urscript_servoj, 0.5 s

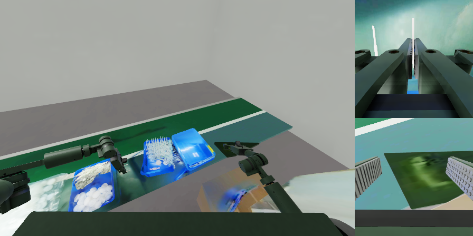R joints 112 -89 73 78 -8 -51 -157, 675 -410 99, 76 1 -66, -2 -100 -4, 85. L joints -128 -58 163 -85 -48 73 11, 502 387 16, 0 0 -100, -90 -44 0, 2. Torso joints 246. Base. Camera 108 0 835, 78 0 -63, 0 -100 0
servoj([1.9513, -1.5565, 1.2713, 1.3561, -0.1432, -0.8969, -2.7411]) # right
rq_move(0) # right
servoj([-2.2271, -1.0110, 2.8472, -1.4831, -0.8316, 1.2826, 0.1971]) # left
rq_move(250) # left
set_torso([0.246])
set_base([0.000, 0.000, 0.0000])

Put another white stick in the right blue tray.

servoj([-2.2004, -1.0578, 2.7460, -1.5161, -0.7891, 1.3943, 0.2125]) # left
rq_move(255) # left
